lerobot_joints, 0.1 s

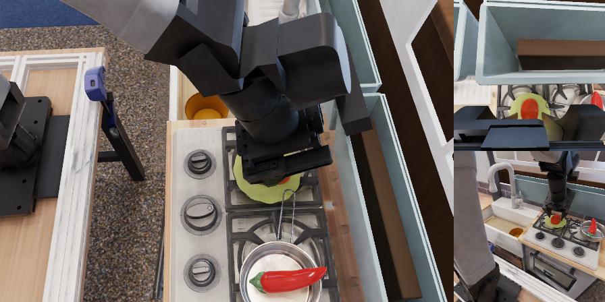R joints -10 100 66 -29 -2 -9, 368 -64 51, 45 -5 -89, -1 -100 4, 53. Camera 299 -272 506, 3 45 -89, 100 -7 0
{"j1.pos": -9.6, "j2.pos": 99.7, "j3.pos": 66.0, "j4.pos": -29.4, "j5.pos": -1.6, "j6.pos": -9.0, "grip.pos": 72}

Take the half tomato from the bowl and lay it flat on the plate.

{"j1.pos": -9.4, "j2.pos": 99.4, "j3.pos": 66.2, "j4.pos": -30.3, "j5.pos": -1.2, "j6.pos": -9.0, "grip.pos": 70}
